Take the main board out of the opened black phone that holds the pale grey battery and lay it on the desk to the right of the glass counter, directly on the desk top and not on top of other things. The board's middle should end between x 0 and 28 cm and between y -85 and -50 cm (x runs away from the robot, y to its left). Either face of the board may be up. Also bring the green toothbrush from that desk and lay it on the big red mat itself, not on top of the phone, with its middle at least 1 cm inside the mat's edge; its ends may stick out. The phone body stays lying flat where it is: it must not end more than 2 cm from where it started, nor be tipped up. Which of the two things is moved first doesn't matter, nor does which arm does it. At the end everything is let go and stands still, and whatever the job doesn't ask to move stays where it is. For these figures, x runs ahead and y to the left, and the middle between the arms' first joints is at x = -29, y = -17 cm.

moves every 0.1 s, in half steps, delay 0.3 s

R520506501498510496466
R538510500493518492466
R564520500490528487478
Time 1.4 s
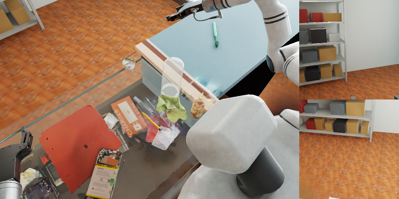C556 R521628429435559548559500581062e599619363 L413625306461527588591501541062e479642217

R581524501487536484494
R590530500484540482500
R591532501483542483500
R588534502483542486500
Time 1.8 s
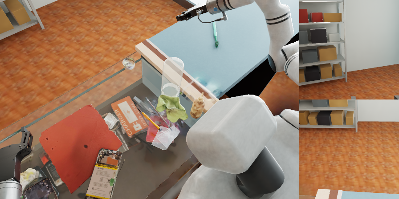C556 R533632429450568554574501567029e600617364 L413625306461527588591501541062e479642217

R588536502482542488500
R587540498479542488500
R585542499478542490500
R575540499479538494500
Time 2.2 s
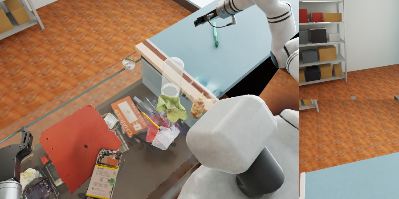C556 R552640429475580555592501540028e600615365 L413625306461527588591501541062e479642217

R570536499483536496500e517484504
R552530498486528499500e520482503
R543522501488520498500
R520510501494510498500
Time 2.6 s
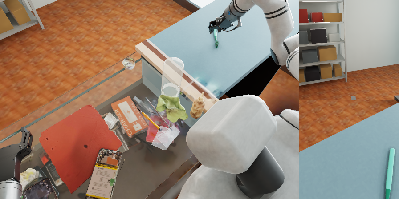C556 R568649428494588546599500512028e600613366 L413625306461527588591501541062e479642217

R507502501
hold
hold
hold
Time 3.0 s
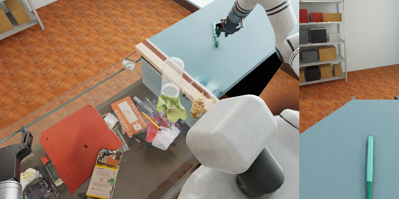C556 R573652428499591542600500503028e602611367 L413625306461527588591501541062e479642217

R500504523
R498512544500502500500
R494522565500504500500
R493530576500506500500
R494534562
R494536546
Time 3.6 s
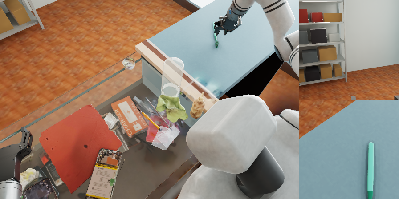C556 R573655436500591542600499502028e600609368 L413625306461527588591501541062e479642217

R494532523
R495526506
R496518502500498500492
R499516502500500500492
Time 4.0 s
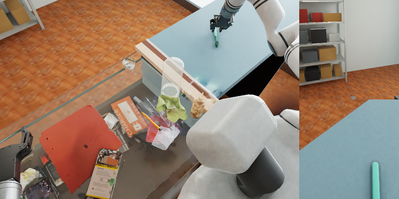C556 R572662447501591542600499499028e596607369 L413625306461527588591501541062e479642217

R500512500500500500484
R503510497497500500486
R504508495497500500489
R502506494498500499492
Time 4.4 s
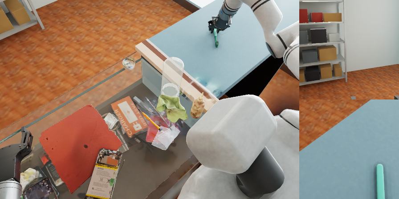C556 R571663448500590543600500500017e595608369 L413625306461527588591501541062e479642217

R502506494498500499495
R501506496497500500495
R501498496
R501490496
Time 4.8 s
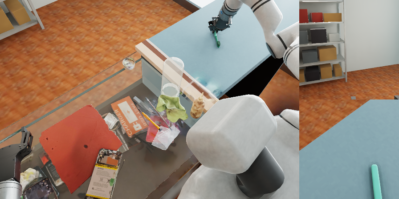C556 R572663448500590543600500500010e595608369 L413625306461527588591501541062e479642217

R500478497
R497466500
R497478500
R497492500
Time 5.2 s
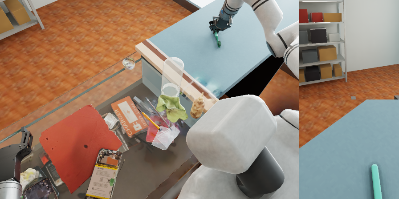C556 R572662447500591542600500500010e595607369 L413625306461527588591501541062e479642217

hold
hold
hold
hold
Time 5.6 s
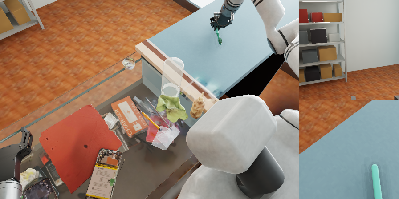C556 R572659447500591542600500500010e595605370 L413625306461527588591501541062e479642217

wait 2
R495478496
R489454491500498500491
R475424483503488500491
R468406472503480500491
R461396466502476501491
R459394462500476500491
R448406450500476500491
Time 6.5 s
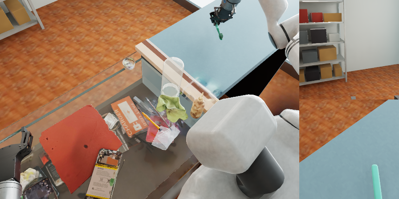C556 R568645443497591542600500509010e594599372 L413625306461527588591501541062e479642217

R435416440502476501491
R425438430502474501491
R419452425502474501491
R414470418500474500491e476474501
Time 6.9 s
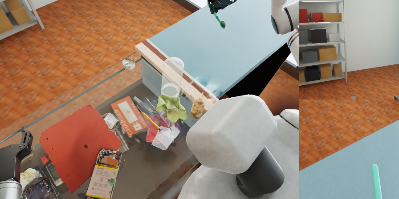C556 R557626432489591540596500526010e591590373 L413625306461527588591501541062e479642217

R411478416500474500491e476474498
R417482418501474498491
R414490418501474498491
R411500413500472500491
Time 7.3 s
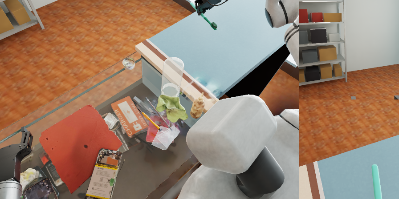C556 R540619415481591538590500543010e584585373 L413625306461527588591501541062e479642217

R409504412500472500491e458486492
R411508413500474500491e456486491
R411508413500474500491
R411516413500472500491
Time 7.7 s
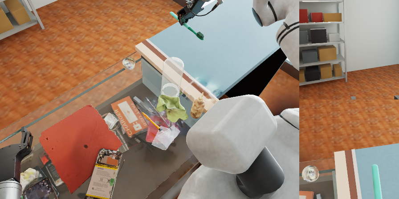C556 R522618398476591534581499559010e574583372 L413625306461527588591501541062e479642217

R409520412499472502491
R412528412497474500491e455492482
R414532413500474500491e461488482
R415532417500474500491
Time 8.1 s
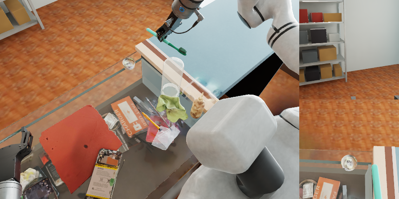C556 R504620381469591529568500573010e564582369 L413625306461527588591501541062e479642217

R417538415500474500491
R418546417500474500491
R419552415498472499491
R421556419498474499491e455520464
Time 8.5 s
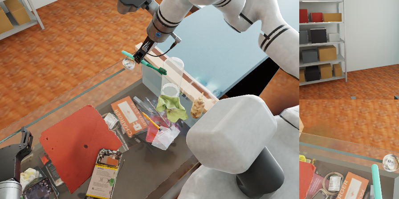C556 R487627364464591523554499584010e554583364 L413625306461527588591501541062e479642217

R423560420499476502491
R424562422499474502491
R427566421498474499491
R430568424498476499491
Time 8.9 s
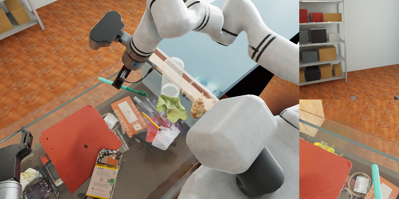C556 R470638348460590516537500593010e544587356 L413625306461527588591501541062e479642217

R434570426500476500491
R446568439500486500491
R456564449
R468558464
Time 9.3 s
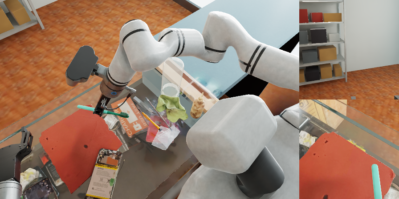C556 R455651333458590508519500598010e536592347 L413625306461527588591501541062e479642217

R478552473
R491536485
R498524493
R500508500500500500514
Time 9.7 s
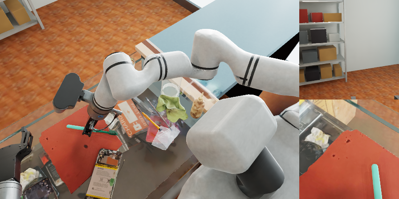C556 R448663325458590507517500598010e532596340 L413625306461527588591501541062e479642217

R502500501500500500513
R500498500500500500510
Re499490502
hold
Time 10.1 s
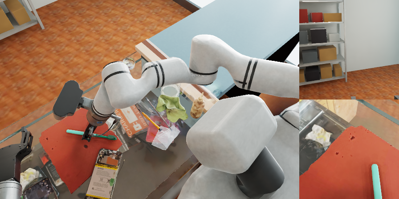C556 R448665324458590507516500599020e531598338 L413625306461527588591501541062e479642217

hold
hold
hold
R503480500
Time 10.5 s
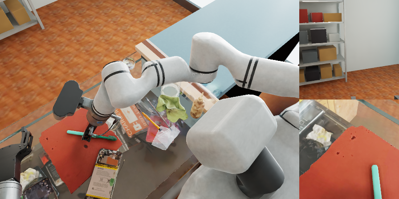C556 R448665324458591507516500599021e531596339 L413625306461527588591501541062e479642217

R507458498500500497500
R531448484498496486500
R555450473498496478500
R579470459497496472500
R594490453497494469500
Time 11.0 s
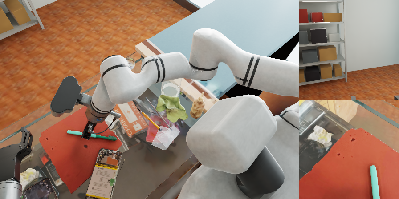C556 R451659323463593506516500599021e530593338 L413625306461527588591501541062e479642217

R587504455495494471500
R574508462497494475500
R555510470498496480500
R543510475498496486500
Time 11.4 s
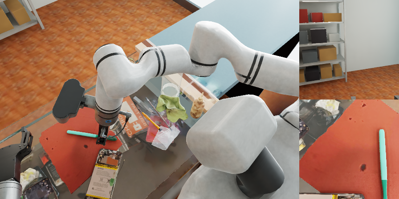C556 R468655314483598502513500599021e529587335 L413625306461527588591501541062e479642217

R523506488499498492500
R508504493
hold
hold
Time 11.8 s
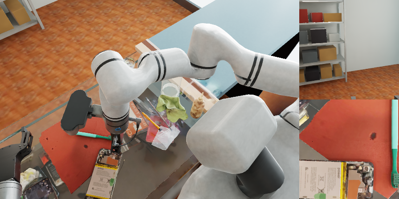C556 R477657310493600501510500599021e528587333 L413625306461527588591501541062e479642217

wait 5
R483502499500500510500
R464504500501498518500
R448508502504498527500
R435510502505500532500
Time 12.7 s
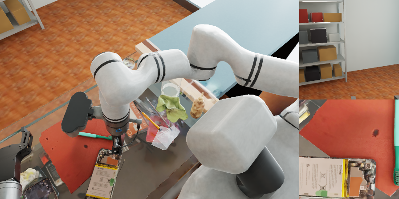C556 R476657309491600501510500599021e528588334 L413625306461527588591501541062e479642217

R446514497502498527500
R457516499501498521500
R477526500500500513500
R493536499
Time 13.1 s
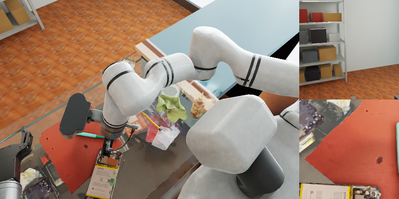C556 R464659309471596503509500600021e529592336 L413625306461527588591501541062e479642217

R500530500e503504505
R500520500e502496504
R497508503500500500493
R497508503500500500493
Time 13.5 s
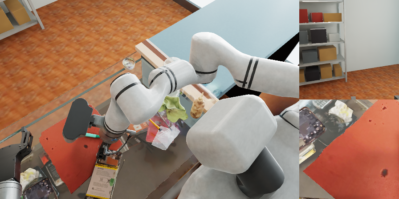C556 R462665308466594503508500600021e531596338 L413625306461527588591501541062e479642217

R500508503501500498487
R502506501501500498489
R503504500500500500492
R503504500500500500493
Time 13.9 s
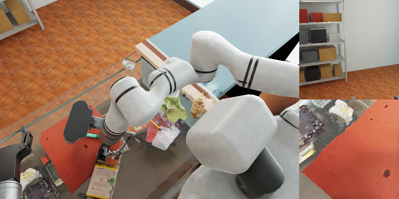C556 R461666309466594503508500600011e531596338 L413625306461527588591501541062e479642217

R504504501500500500495
R504504501501500498495
R503496503
R503488503
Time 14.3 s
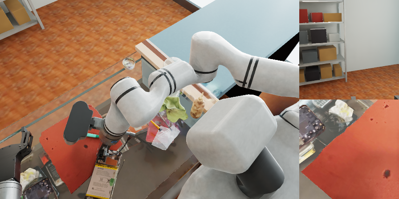C556 R461666309465594503508500600009e531596338 L413625306461527588591501541062e479642217

R502476501
R499468502
R497478503
R499492504e501486506
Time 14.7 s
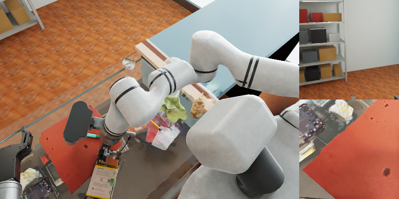C556 R461664308466594503508500600009e530594338 L413625306461527588591501541062e479642217

Re502490507
R497496503
hold
hold
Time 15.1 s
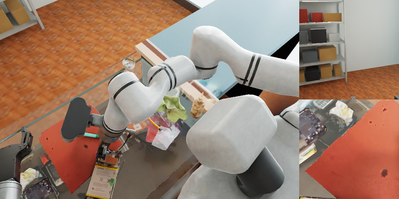C556 R461661309466594503508499600009e530592338 L413625306461527588591501541062e479642217

hold
R507480513
R517464524
R532444546499504502491
R546434565499506502491
R553430581500508500491
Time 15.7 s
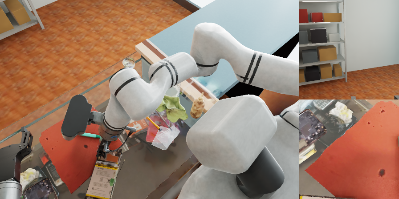C556 R463657311466594503508499600009e532589342 L413625306461527588591501541062e479642217

R558430585500508500491
R559430586502506501491
R561432587502506501491
R564436587500508500491
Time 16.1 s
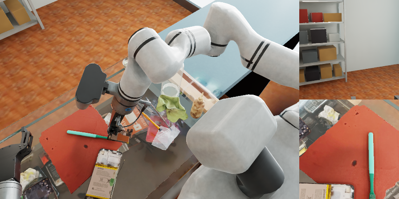C556 R474643324466594503511501599009e540584352 L413625306461527588591501541062e479642217

R564440590501508498491
R566448591503508500491
R569452593502508501491
R572460596500508500491
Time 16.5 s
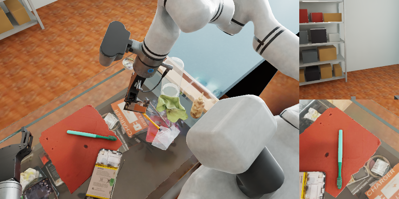C556 R486630341467594505515500599009e552578362 L413625306461527588591501541062e479642217

R573466597500510500491
R575474598500508500491
R576478600500508500491
R578488598498510499491e588484512
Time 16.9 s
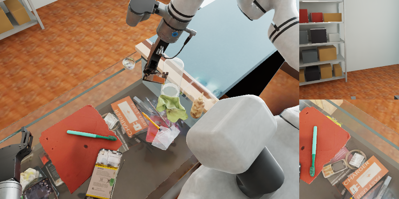C556 R500621359466594507518500598009e568574369 L413625306461527588591501541062e479642217

R578494598498510499491e586484505
R578498601500512500491
R578502598500510500491
R576514597500510500491
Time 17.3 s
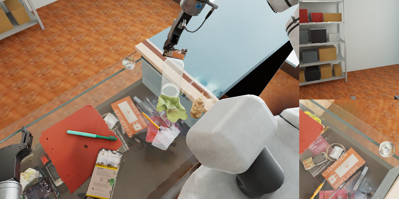C556 R515618379467594508521500598009e584573372 L413625306461527588591501541062e479642217

R576522597500510500491
R576536591498510499491
R572548589498510499491
R562570576500510500491
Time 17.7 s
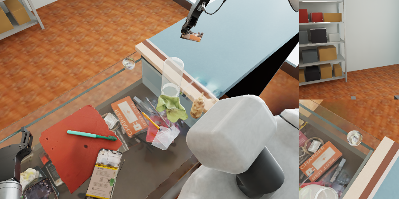C556 R531620399467594509525499597009e595574372 L413625306461527588591501541062e479642217

R554588564498510499491
R542604549497506500491
R534610540497508500491
R527606527498506499491
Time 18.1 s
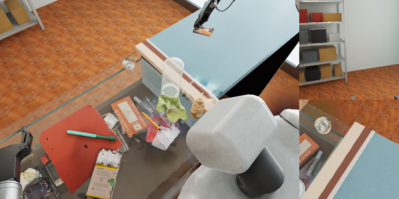C556 R543633415467594511530499595009e602580372 L413625306461527588591501541062e479642217

R522596520
R514578511
R509564505
R503540500
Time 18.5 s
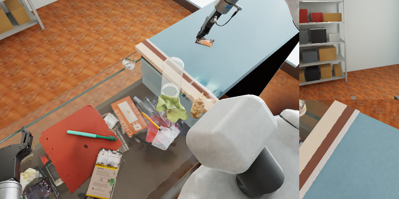C556 R548653422468594512533499595009e605589371 L413625306461527588591501541062e479642217

R504524498
R503512500
R501506498
hold
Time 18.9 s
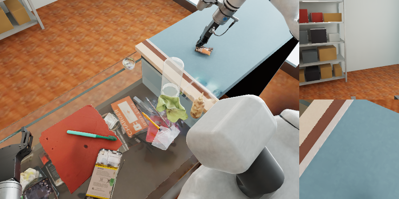C556 R549662423468594512533500594009e606594370 L413625306461527588591501541062e479642217

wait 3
R503500500498500499514
R503496500498500499512
R503472500500500500509
R506450499
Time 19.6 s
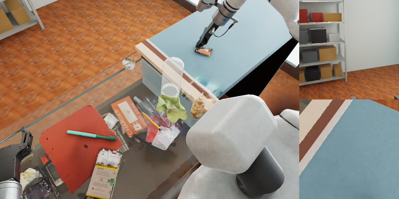C556 R550662423468594512533500594011e606594370 L413625306461527588591501541062e479642217

R508428499
R515420497
R517432498
R515450497
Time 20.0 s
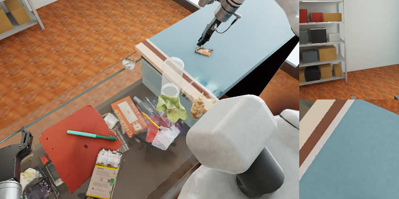C556 R551654422468594511533500594019e606591371 L413625306461527588591501541062e479642217

R508472499
R502488501
hold
hold
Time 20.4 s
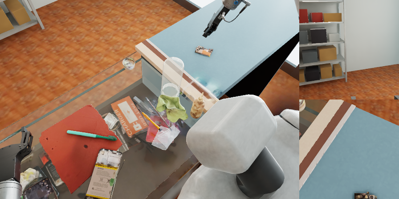C556 R554644422468594511534500594019e607585370 L413625306461527588591501541062e479642217

hold
hold
hold
hold
